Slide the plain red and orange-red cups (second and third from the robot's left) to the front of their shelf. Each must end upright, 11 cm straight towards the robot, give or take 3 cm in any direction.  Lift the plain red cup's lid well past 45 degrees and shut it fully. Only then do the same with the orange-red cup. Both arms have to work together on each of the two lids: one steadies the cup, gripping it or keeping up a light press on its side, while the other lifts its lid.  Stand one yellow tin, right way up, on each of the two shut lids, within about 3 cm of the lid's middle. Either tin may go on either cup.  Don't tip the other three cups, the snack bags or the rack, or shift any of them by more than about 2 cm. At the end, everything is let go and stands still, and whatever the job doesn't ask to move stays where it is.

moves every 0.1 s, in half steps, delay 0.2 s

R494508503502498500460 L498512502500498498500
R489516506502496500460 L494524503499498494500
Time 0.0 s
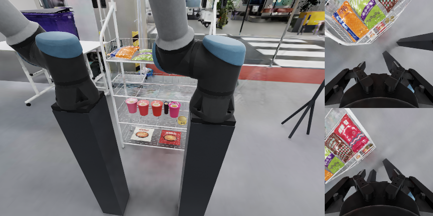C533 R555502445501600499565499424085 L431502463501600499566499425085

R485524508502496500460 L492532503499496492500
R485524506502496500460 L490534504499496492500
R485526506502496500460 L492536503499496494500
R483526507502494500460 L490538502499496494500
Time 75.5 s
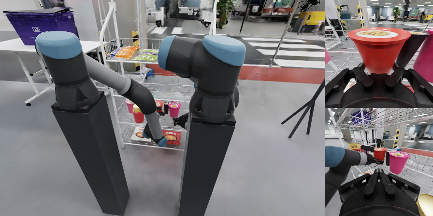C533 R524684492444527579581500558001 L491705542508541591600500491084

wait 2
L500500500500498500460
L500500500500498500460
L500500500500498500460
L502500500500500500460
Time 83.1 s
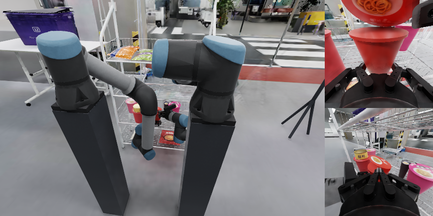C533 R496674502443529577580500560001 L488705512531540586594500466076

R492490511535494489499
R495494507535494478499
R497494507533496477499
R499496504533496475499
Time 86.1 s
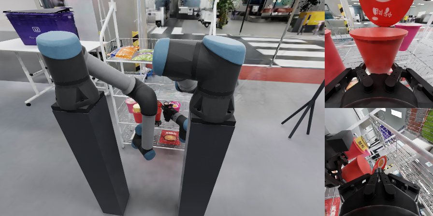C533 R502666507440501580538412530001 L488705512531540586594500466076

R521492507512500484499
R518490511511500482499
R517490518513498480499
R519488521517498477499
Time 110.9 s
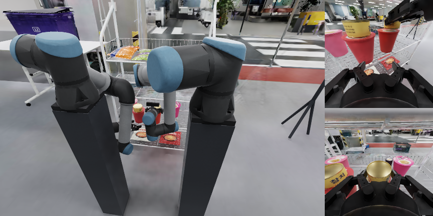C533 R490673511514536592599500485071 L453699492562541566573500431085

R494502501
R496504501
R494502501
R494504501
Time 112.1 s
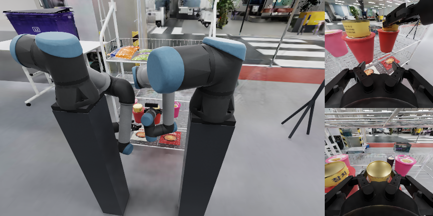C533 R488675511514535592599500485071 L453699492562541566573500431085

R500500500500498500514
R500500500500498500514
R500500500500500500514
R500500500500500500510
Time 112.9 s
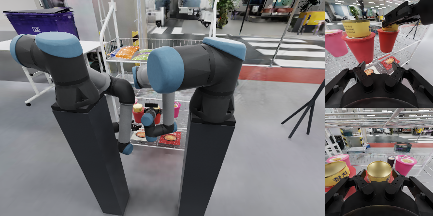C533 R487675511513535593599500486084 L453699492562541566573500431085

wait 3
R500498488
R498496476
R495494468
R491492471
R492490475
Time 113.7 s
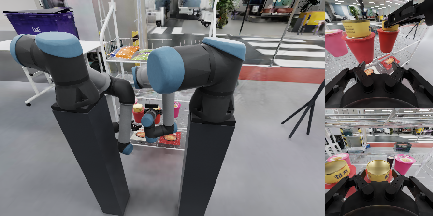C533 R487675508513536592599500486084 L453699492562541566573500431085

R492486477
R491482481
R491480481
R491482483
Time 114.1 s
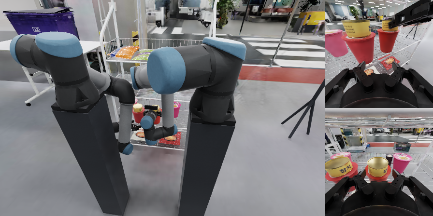C533 R487674503514536592599499486084 L453699492562541566573500431085

R492482485
R490482489
R491484493
R492480489
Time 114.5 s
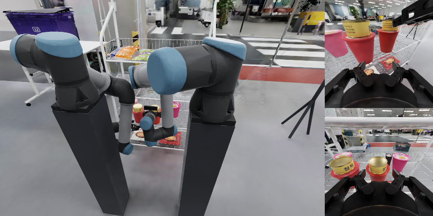C533 R486672499514536592599499486084 L453699492562541566573500431085

R491476483
R491470479
R489472479
R489474483
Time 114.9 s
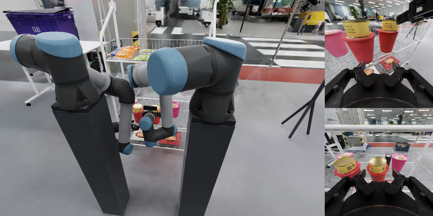C533 R486670495514536592599499486084 L453699492562541566573500431085

R491480493
R494486501
R495492505
R495492505
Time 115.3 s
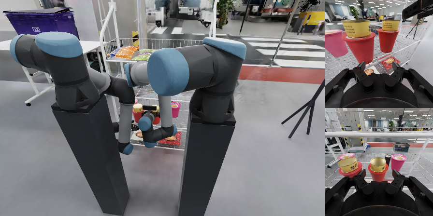C533 R485667492514536592599499486084 L453699492562541566573500431085

R495492505
R495494505
R497496505
R498496502
hold
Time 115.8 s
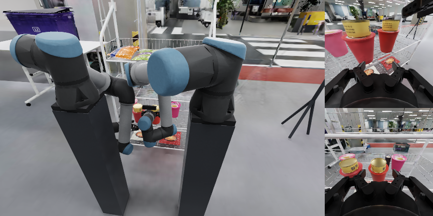C533 R485667493513536592599500486084 L453699492562541566573500431085

hold
hold
hold
hold
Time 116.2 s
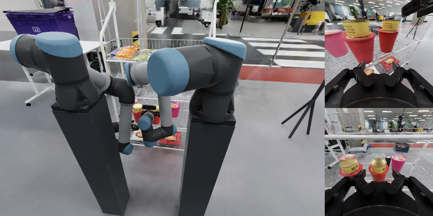C533 R485666493513536593599500486084 L453699492562541566573500431085

hold
hold
hold
hold
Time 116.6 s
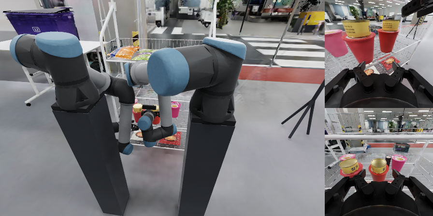C533 R485666493513536593599500486084 L453699492562541566573500431085

hold
hold
hold
hold
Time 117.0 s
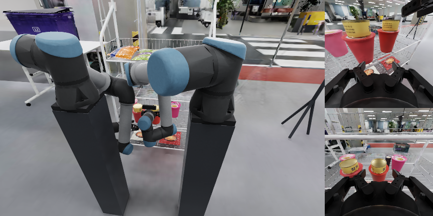C533 R485666493513536593599500486084 L453699492562541566573500431085

hold
hold
hold
hold
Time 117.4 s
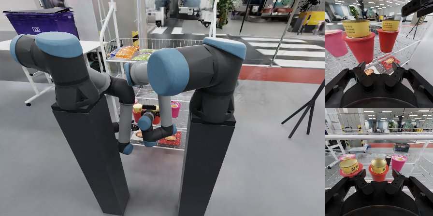C533 R485666493513536593599500486084 L453699492562541566573500431085

done
